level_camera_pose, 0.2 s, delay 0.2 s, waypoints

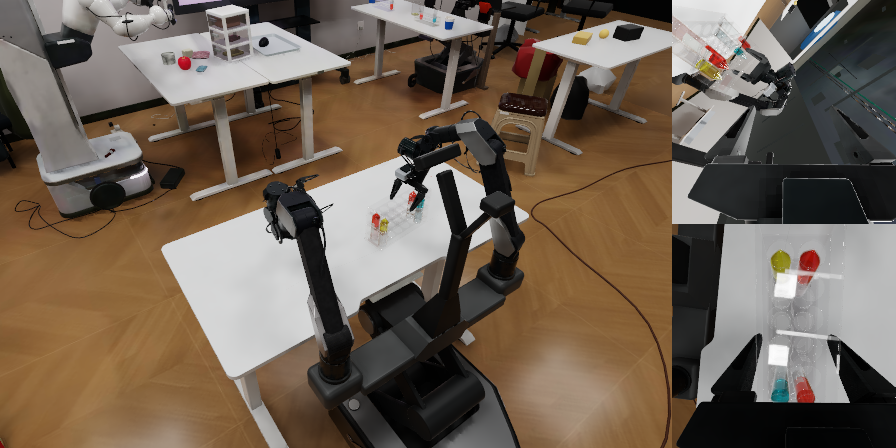R 226 870 1174, -44 81 -38, -66 -1 75, 81. L -42 775 1100, 78 -2 62, -46 -69 56, 94. Camera 995, 0 64 77, 100 0 0
R556717544456581462434499575081 L490694525578498562454431556094

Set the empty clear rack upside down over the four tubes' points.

R557718544457582462434500575046 L490694525578498562454431556095
